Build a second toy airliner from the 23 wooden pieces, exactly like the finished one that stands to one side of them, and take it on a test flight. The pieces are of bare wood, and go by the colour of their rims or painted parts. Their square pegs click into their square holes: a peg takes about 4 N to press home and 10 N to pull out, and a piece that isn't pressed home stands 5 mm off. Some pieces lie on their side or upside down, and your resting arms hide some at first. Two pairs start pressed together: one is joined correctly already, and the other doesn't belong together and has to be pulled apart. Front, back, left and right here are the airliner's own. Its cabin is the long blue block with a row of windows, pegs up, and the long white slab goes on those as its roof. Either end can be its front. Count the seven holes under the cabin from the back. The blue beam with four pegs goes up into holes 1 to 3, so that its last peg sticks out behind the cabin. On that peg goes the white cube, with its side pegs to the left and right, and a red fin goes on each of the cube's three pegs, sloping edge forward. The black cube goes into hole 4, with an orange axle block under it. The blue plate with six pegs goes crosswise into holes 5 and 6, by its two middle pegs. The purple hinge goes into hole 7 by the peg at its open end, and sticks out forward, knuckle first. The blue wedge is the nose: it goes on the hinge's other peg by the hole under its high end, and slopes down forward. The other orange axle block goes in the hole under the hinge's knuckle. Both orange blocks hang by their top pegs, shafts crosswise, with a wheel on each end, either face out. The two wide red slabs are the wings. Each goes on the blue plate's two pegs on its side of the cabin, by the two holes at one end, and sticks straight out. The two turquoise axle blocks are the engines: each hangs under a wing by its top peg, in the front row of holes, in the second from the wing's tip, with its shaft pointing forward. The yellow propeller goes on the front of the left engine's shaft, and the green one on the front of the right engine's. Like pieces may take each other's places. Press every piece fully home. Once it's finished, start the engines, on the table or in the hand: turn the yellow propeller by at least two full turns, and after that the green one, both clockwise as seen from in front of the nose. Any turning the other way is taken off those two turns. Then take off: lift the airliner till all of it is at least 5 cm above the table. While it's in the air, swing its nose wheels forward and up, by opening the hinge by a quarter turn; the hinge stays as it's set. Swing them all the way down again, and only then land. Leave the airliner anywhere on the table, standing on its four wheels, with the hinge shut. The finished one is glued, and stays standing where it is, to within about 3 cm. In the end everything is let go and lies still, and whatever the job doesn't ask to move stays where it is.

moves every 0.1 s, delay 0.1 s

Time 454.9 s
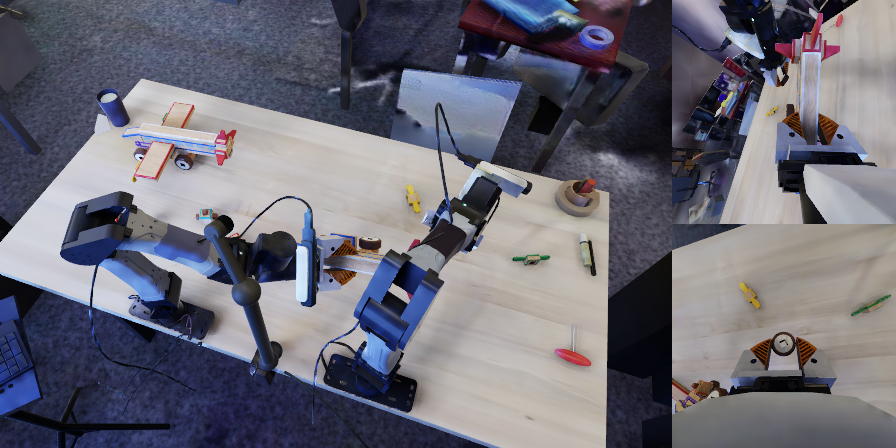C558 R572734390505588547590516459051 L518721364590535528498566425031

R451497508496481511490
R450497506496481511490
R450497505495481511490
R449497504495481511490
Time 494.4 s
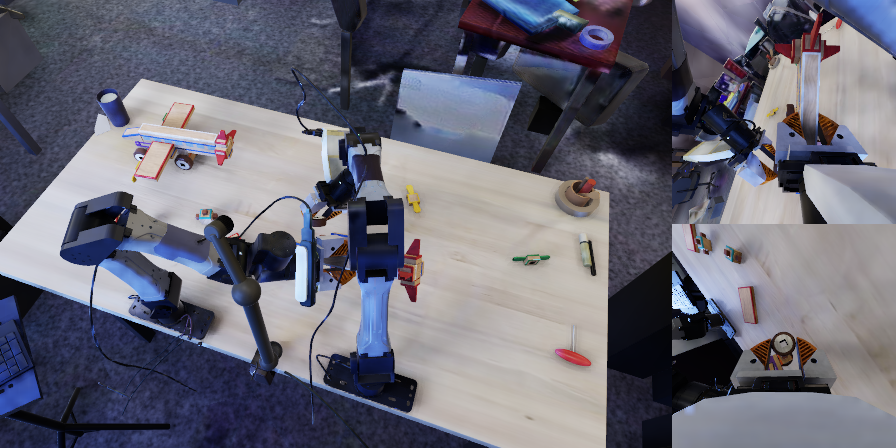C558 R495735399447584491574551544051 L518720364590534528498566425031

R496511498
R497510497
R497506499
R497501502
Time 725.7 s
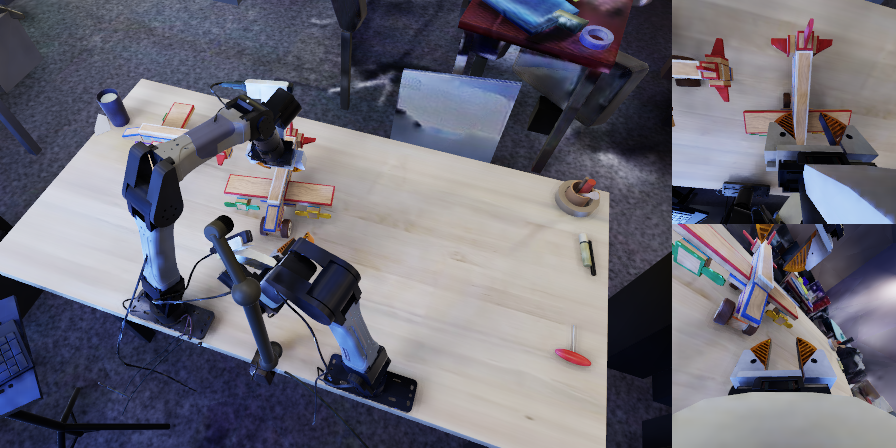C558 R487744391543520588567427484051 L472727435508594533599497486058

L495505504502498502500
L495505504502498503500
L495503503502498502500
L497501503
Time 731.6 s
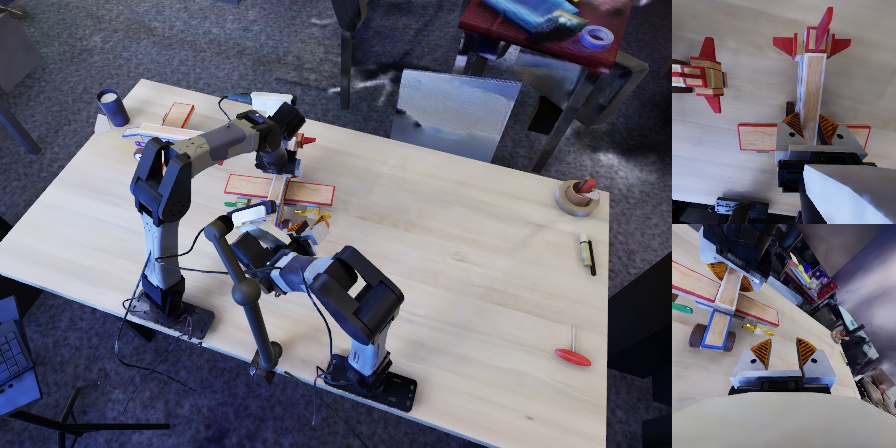C558 R497729394546530584576439480051 L472739439504594534599500487031

R535489502491509522460 L511441512507498491490
R533490500492509524467 L519449512505494485490
R530494498492509524488 L525461511502491480490
R527497496492509525500 L528472511498489477490
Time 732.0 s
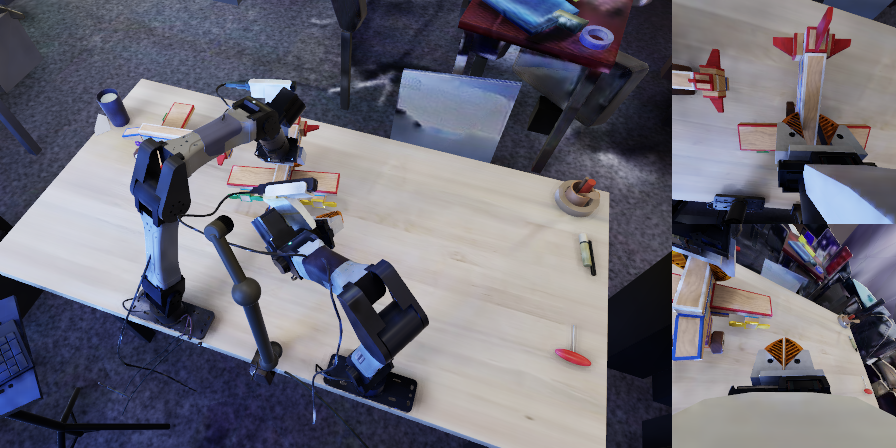C558 R509724395547545576585454474001 L476729441511593536599493489031

R524497496492508526500 L531476512495488475490
R520494496493507527500 L534477515494487474490
R516491497494507528500 L536475516493487473490
R511489500496506529500 L537473515492487472490
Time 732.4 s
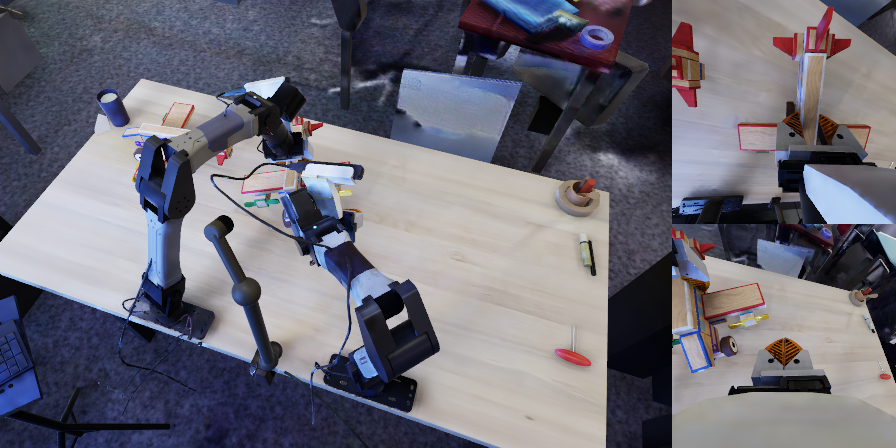C558 R519722395543560568590473466000 L482730441522593528597476502031

R507488501497505530500 L539471514491488472490
R504485504498503530500 L541470511489490472490
R500481507500501530500 L543469508488492472490
R496475513502499531500 L544467500486496472490
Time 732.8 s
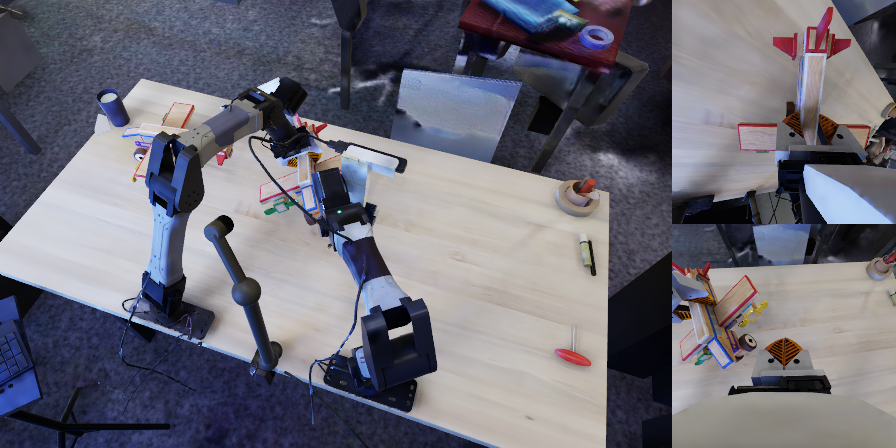C558 R525717396531571563591497458000 L490731443536592519590461518031

R493471516504498531500 L544465493484499472490
R491467522506496530500 L544460486484503472490
R489466526506494530500 L544455480485507473490
R487479521504493522500 L535456483490506477490
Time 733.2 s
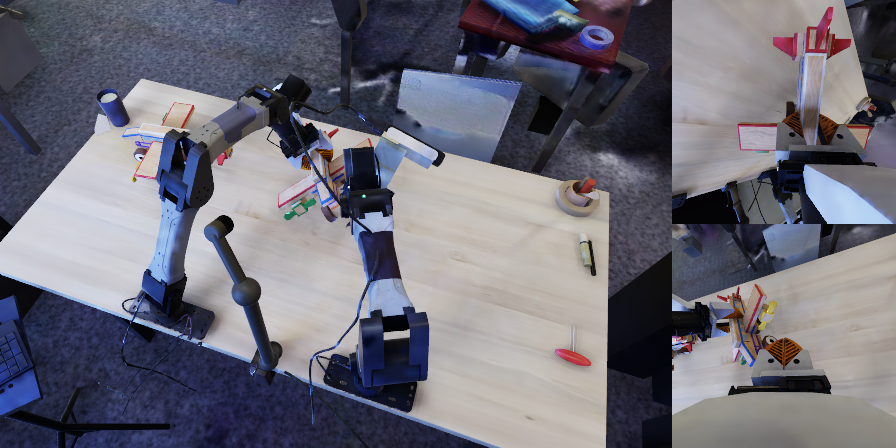C558 R527707401513573567587524457000 L499731442550587505582451528031

R487481522504492520500 L526459488494505481490
R487482522504491518500 L519463491498504485490
R489477525506492517500 L516465494499503487490
R493478522506494514500 L516465496500503488490
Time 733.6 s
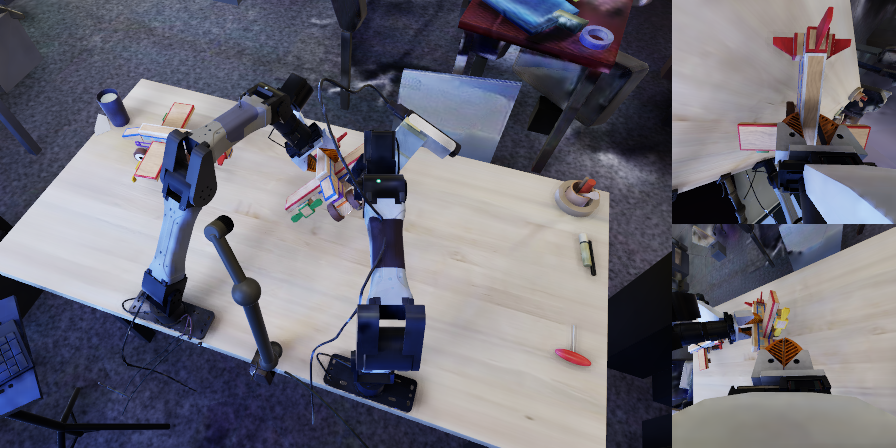C558 R526701408497571570583541462000 L503729439556583498579447530031

R491482519506494512500 L516465496500503488490
R492484520506494510500 L515468497500503488490
R494486520505495509500 L512477495500502490490
R496486520506496508500 L507486495499502493490
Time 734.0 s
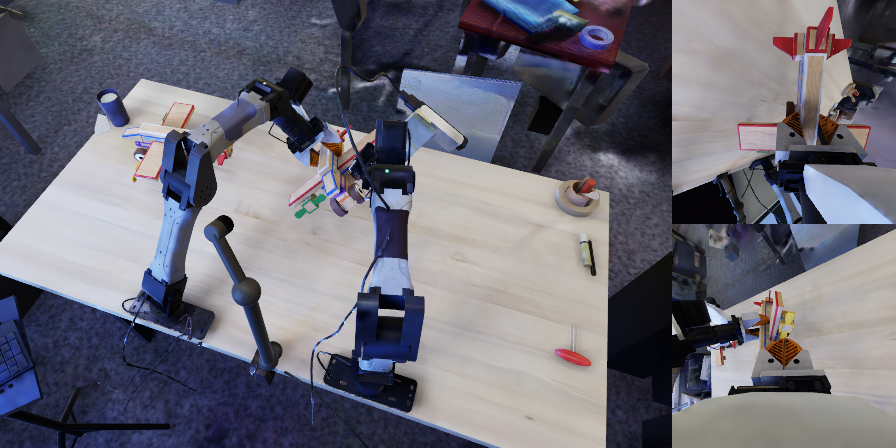C558 R525698412488569571580549465000 L505724439561579498576442529031

R496486518506496507500 L504490497500501496490
R497485517506497506500 L502492498501501497490
R498484518507497506500 L500493499
R498484519507497506500 L500494500
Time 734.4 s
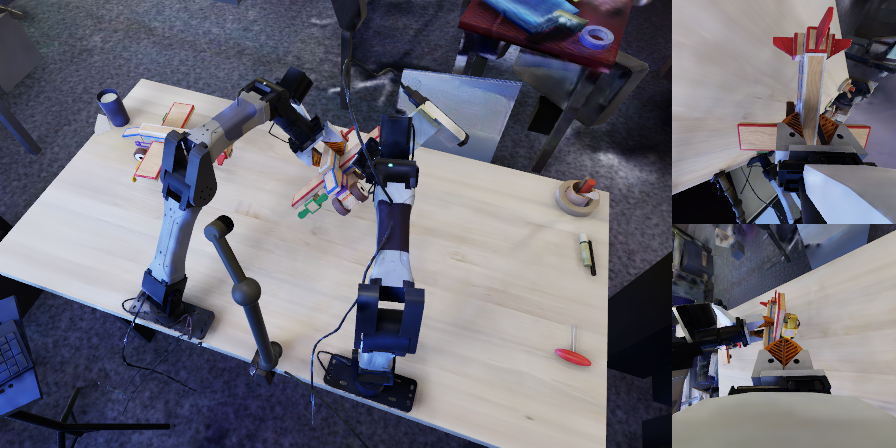C558 R524697415484568572578554467000 L507722438564577496574440529031

R499487515506497505500 L499495499
R499488513505498504500 L498495499
R498489511505498503500 L498496499
R499489510505498502500 L499497500
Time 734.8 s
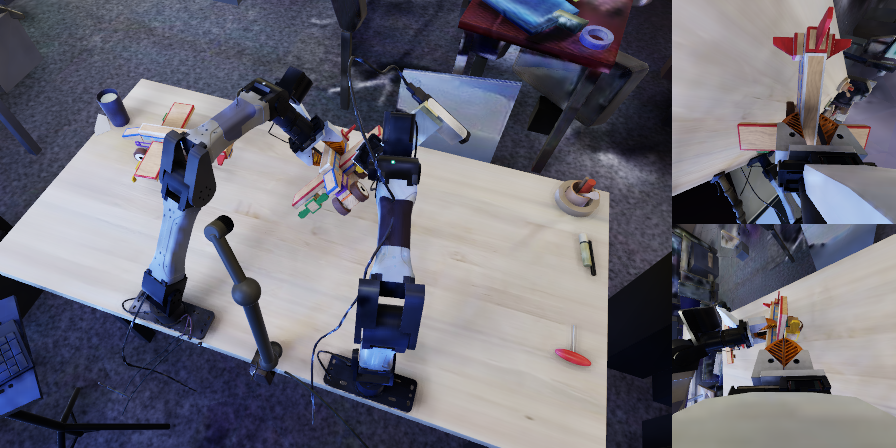C558 R524696416481566573577556469000 L507721438565576496574439529031

R499490510505498502500
R499490509505498502500
R500491508504499502500 L500502500
R500493506 L500502500
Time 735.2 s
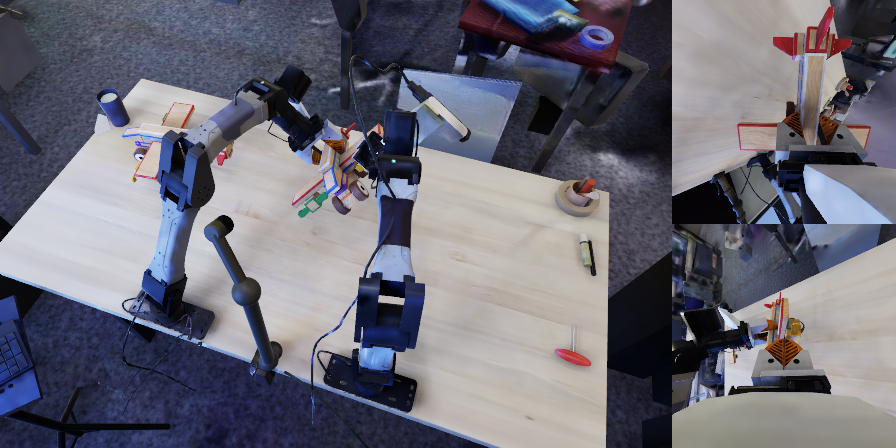C558 R524694418480564574576558471000 L507720438565576497573438528031

R500496503 L500502500
L499502501
L500502501
R500502499
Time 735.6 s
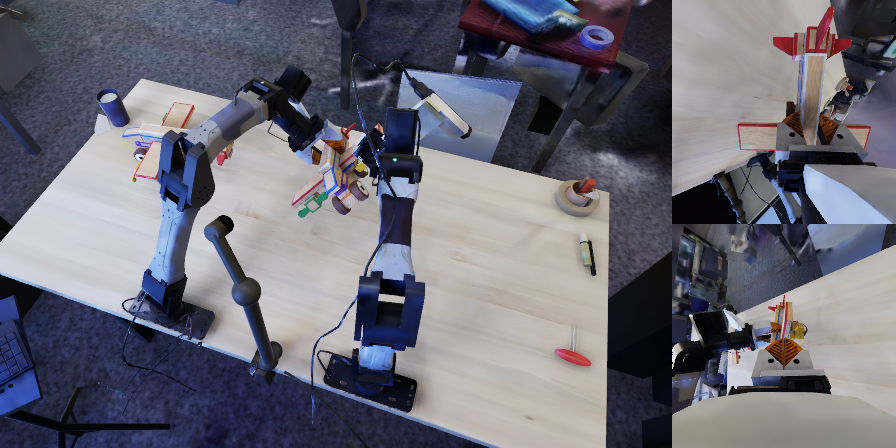C558 R524693419478562575576559473000 L507720438565576497573438528031

R500502499
R500502499
R500502499
R500502499
R500502499
R500502499
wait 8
R500494504501501496500
R501486509503502493500
R503488513503502493500
R501492516503501495500
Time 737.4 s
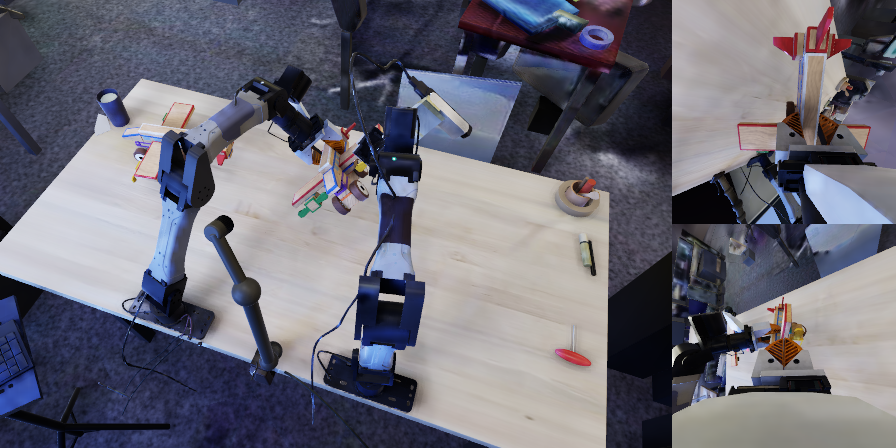C558 R524692420481562576577558472000 L507720438565576497573438528031

R513497512502501496500
R524497510502500497500
R531496505503500497500
R535497500504499498500
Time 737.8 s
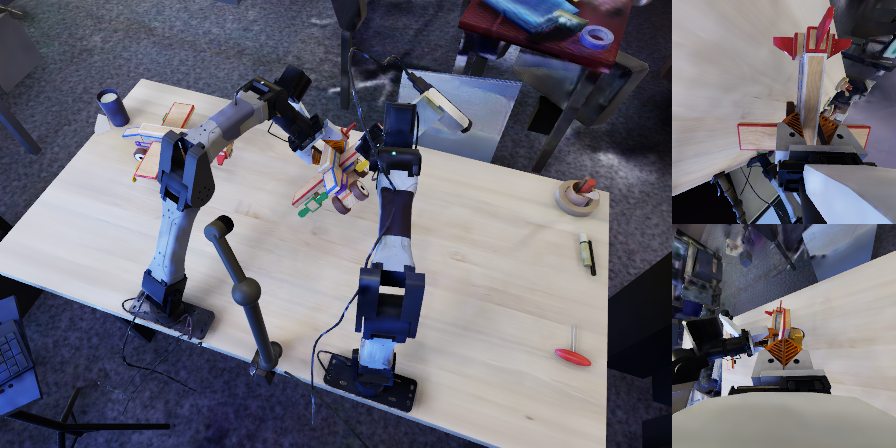C558 R528693423484563576578555470000 L507720438565576497573438528031

R527505495503498498500
R519514492503496498500 L499502500
R508522488502495499500 L499502500
R502520485503496499500 L499502500
